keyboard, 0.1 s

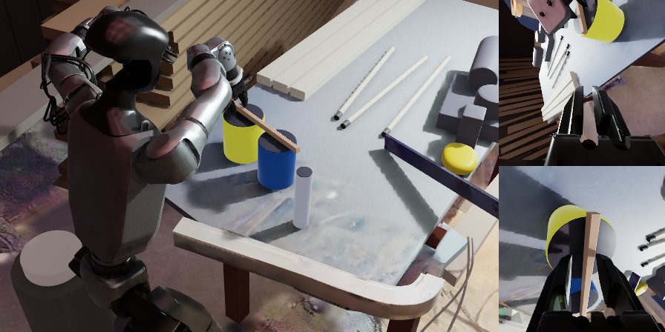R -27 819 1172, 23 96 15, 73 -27 62, 28. L -196 753 1292, 81 57 -11, -58 79 -20, 10. Camera 957, 0 65 76, 100 0 0

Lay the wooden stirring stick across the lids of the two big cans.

R> a1 r5 s1
